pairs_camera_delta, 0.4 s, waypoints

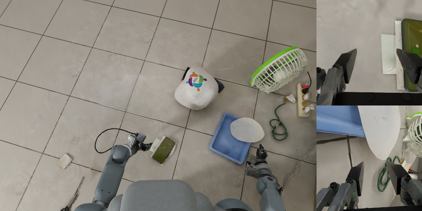R 609 253 1443, 23 -52 82, 14 -81 -56, 37. L -65 219 1479, 44 -10 89, 83 43 -36, 62. Camera 1518, -2 -36 -93

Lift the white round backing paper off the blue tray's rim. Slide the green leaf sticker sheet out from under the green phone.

R: position x=+1 y=+0 z=+0 grip=-1 | L: position x=+12 y=+6 z=+6 rotation rx=-1.1 ry=+0.2 rz=+1.1 grip=-2
